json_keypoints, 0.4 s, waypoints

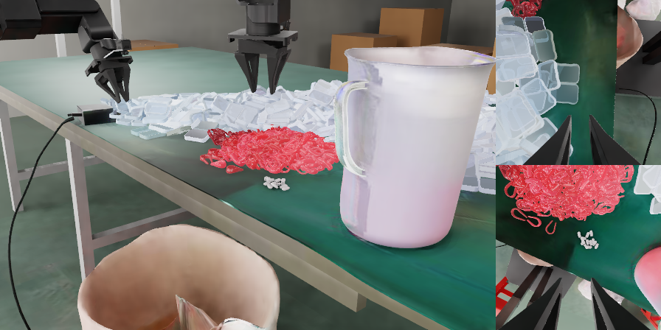R 407 -78 178, 6 5 -100, 47 -88 -1, 31. L 366 390 87, 6 -55 -83, -100 -10 0, 19. Camera -161 -726 337, 60 73 -33, 77 -63 1
{"right": {"points": [398.8, -83.2, 297.3, 394.5, -55.1, 178.0, 418.6, -100.3, 177.4]}, "left": {"points": [359.8, 455.5, 186.7, 346.7, 387.9, 86.5, 386.0, 391.8, 86.5]}}

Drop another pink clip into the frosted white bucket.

{"right": {"points": [400.3, 2.1, 165.8, 396.3, 28.3, 45.9, 405.5, -23.3, 45.7]}, "left": {"points": [359.7, 455.6, 186.6, 346.8, 387.9, 86.5, 386.0, 391.8, 86.5]}}
